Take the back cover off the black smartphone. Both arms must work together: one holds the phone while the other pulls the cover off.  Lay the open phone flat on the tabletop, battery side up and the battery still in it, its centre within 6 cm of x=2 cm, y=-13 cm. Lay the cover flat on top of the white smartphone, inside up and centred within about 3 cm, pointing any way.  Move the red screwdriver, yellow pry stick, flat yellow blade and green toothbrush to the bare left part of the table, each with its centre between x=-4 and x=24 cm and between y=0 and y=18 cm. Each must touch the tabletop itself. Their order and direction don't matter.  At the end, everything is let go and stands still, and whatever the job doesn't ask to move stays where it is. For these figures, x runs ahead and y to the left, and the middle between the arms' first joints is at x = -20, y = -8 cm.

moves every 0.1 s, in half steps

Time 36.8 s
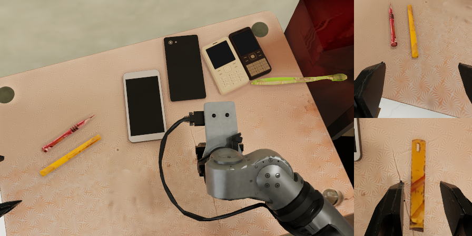C572 R519671297498588547600499506038e557640253 L434666280570561537550495414079e430621231

L504494503
L504494503
L506494503
L504496503
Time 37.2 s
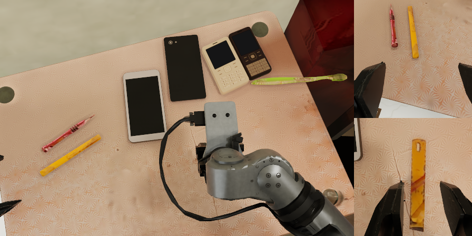C572 R520671297498589546600500506038e557640253 L434666280570560538550496413079e430621231

L502498502
hold
hold
hold
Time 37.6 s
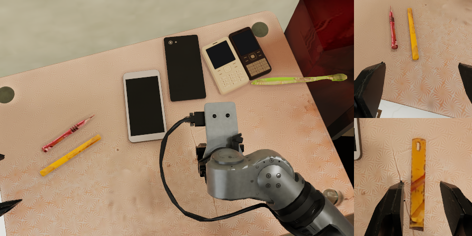C572 R520671297498589546600500506038e557640253 L435665281571560538549497413079e430621231

R500518500
R500532500
R504538503500504498500
R503532505
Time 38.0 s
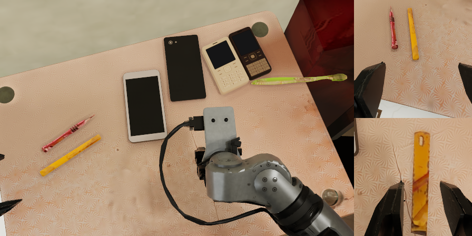C572 R519676296496589545600501506038e557641251 L435665281571560538549497413079e430621231

R501524504
R503520505
R504518503
R504520503
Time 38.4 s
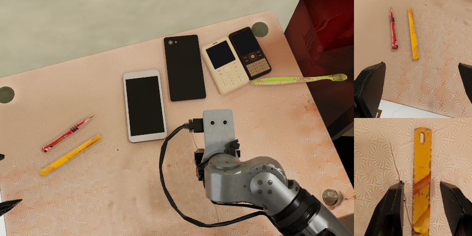C572 R519679297497589545600501505038e557641250 L435665281571560538549497413079e430621231

R504520503
R504520503
R504514501
R502508500
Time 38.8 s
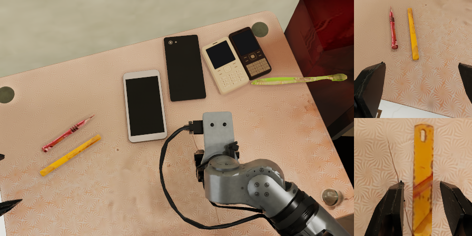C572 R519681297497589546600501505038e557641250 L435665281571560538549497413079e430621231

R504506501
R504506499
R504506499
R504504499
R504506499
R504506499
R504504499
R504504499498500498475
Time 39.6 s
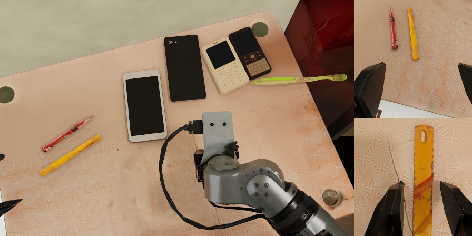C572 R519681297497589546600501505038e557641250 L435665281571560538549497413079e430621231

R504504499498500498475
R505506497498500498486
R504504499501500496493
R504504499498500498493
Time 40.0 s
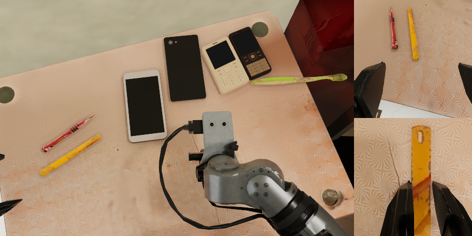C572 R519681297496589546600501505021e557641250 L435665281571560538549497413079e430621231

R504504499498500498493
R503506496
R504504499
R504504499
R505504497
R504504499
R504504499
R504504499
R504504499
R500480498500484498490
R496456497500468498490
R483438495500454500490
R468434499499452504490
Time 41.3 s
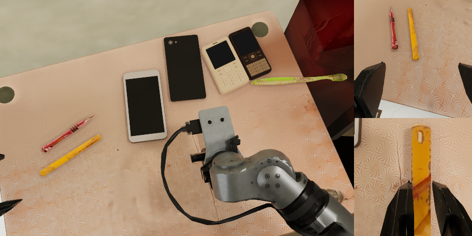C572 R519676297492589545598499520021e560639253 L435665281571560538549497413079e430621231

R455452491499452504490
R447466488499452504490
R436482482500452502490
R430490481498452502490
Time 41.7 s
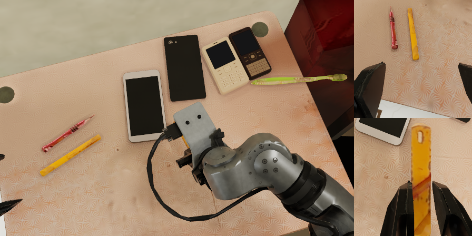C572 R508669295476588540586500550021e557635261 L435665281571560538549497413079e430621231

R428498481498452500490
R430500483498452500490
R435502486500454498490
R437500488502454498490
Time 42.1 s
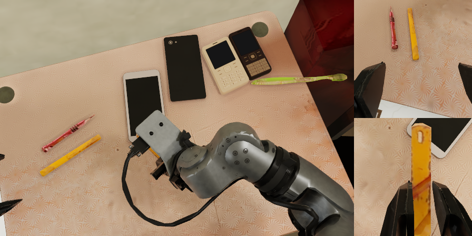C572 R495669291465589530568502573021e550633266 L435665281571560538549497413079e430621231

R435500488502454498490
R437500490502454498490
R437500490502454498490
R437500490502454498490
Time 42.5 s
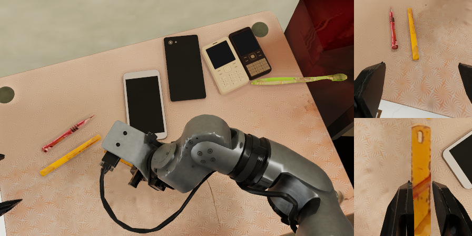C572 R483669288458589518544502590021e542628272 L435665281571560538549497413079e430621231

R435500490502454500490
R432500492502456500490
R430500491502456500490
R429502491502456500490
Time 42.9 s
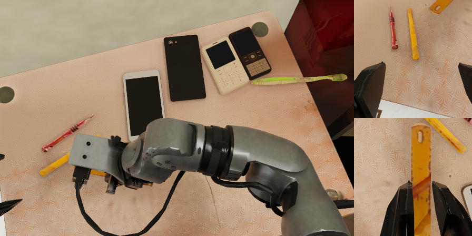C572 R471670284455589505516503599021e533621276 L435665281571560538549497413079e430621231

R434512494502462500490
R443520499504470503490
R455520505504478503490
R470510512506486503490
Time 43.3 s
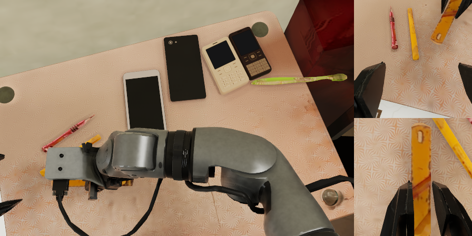C572 R463674281455589495497504600021e524618275 L435665281571560538549497413079e430621231

R478508513506494503490
R482510511
R482510511504498503490
R484510510
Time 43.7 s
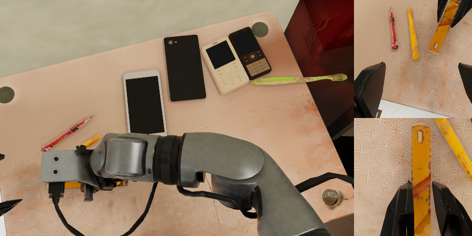C572 R460677281455589495494503600021e521618274 L435665281571560538549497413079e430621231

R488510512
R486506510
R489508508
R489506508
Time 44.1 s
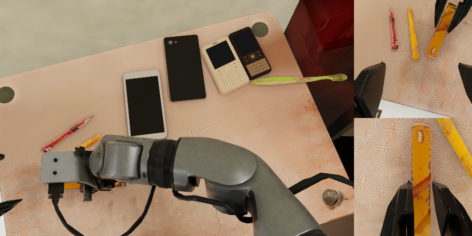C572 R459680281455589495494503600021e519619272 L435665281571560538549497413079e430621231

R491500509
R492496511
R495494509
R495494509
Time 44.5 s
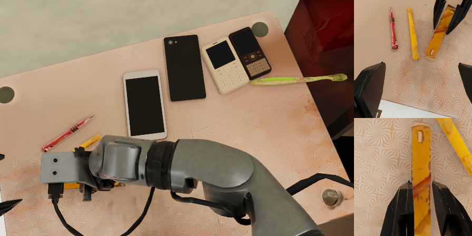C572 R459681281455589495494503600021e519620272 L435665281571560538549497413079e430621231

R495492507
R495492507
R495492507
R495492505
R495494503
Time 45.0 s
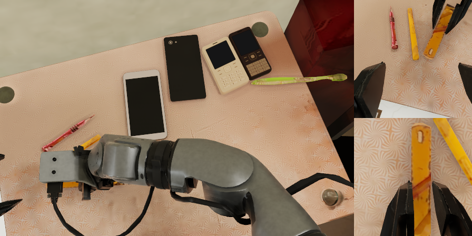C572 R459680282454589496494502600021e519619272 L435665281571560538549497413079e430621231

R498496502
hold
hold
hold
hold
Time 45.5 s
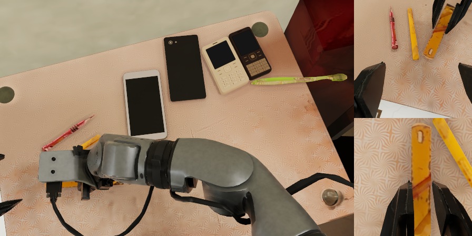C572 R458680282454589496494502600021e518619272 L435665281571560538549497413079e430621231

R500500500500498500516
R500500500500498500516
R500502502500500500511
hold
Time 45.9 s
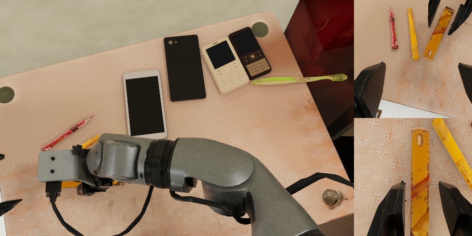C572 R458679282454589496494502600036e518619272 L435665281571560538549497413079e430621231

R502502500
R500502498
hold
R502474500503514505500
R502444502507530509500
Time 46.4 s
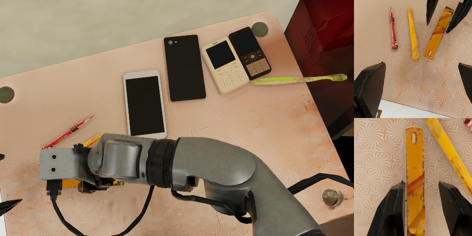C572 R459678284453588501499498600036e520620273 L435665281571560538549497413079e430621231

R512434504504540513540
R515440506504540515540
R534462527504542515530
R547478539506542515511
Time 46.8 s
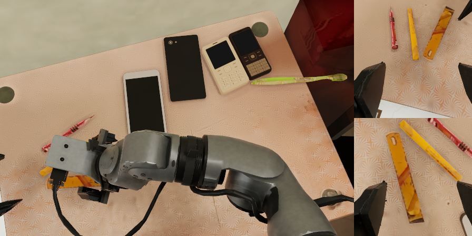C572 R464671288450585517524495597078e529623274 L435665281571560538549497413079e430621231

R553488549506542515500
R553490549507540517500
R547490548507540519500
R551492552509540518500
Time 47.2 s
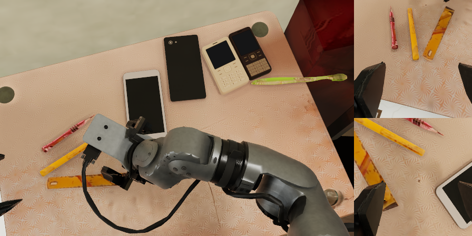C572 R476672297451580534549493587079e540629271 L435665281571560538549497413079e430621231

R551490552509542518500
R552492555509542518500e539530470
R554492555509542518500e533528467
R558492559512544516500
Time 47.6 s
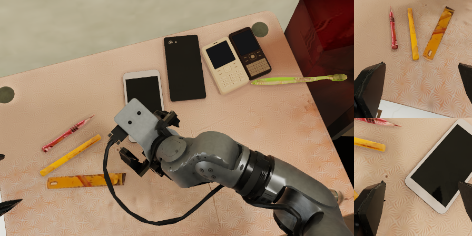C572 R486672305455575549569495572079e546634266 L435665281571560538549497413079e430621231

R559488564514544516500
R559492562512544516500
R560494558512540514500
R553498551508536511500
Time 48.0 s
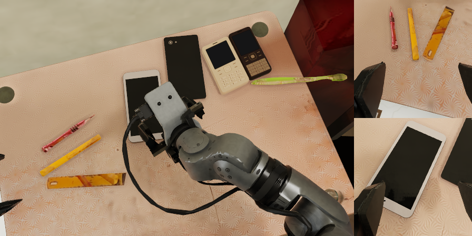C572 R495672313462569562583497555079e550637262 L435665281571560538549497413079e430621231

R546496543509530509500
R528496527505520505500
R523498520503514505500
R524498518503514505500
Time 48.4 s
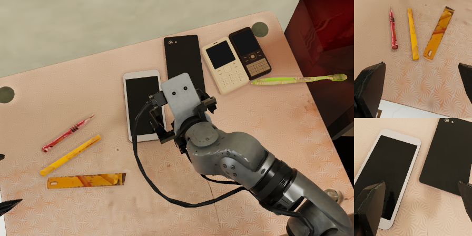C572 R501672319469565569591498542079e551637261 L435665281571560538549497413079e430621231

R524500518503514505500
R522500515504512503500
R518500515504512503500
R516500513501510504500
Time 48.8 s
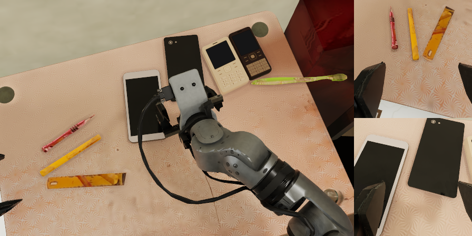C572 R504672322472564572593500536079e552638260 L435665281571560538549497413079e430621231

R519500511501510504500
R519500511502510502500
R515500508502508502500
R509498505
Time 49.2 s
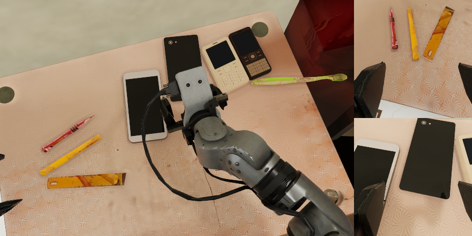C572 R506673324475563574595501532079e552638260 L435665281571560538549497413079e430621231

R504498501
hold
hold
hold
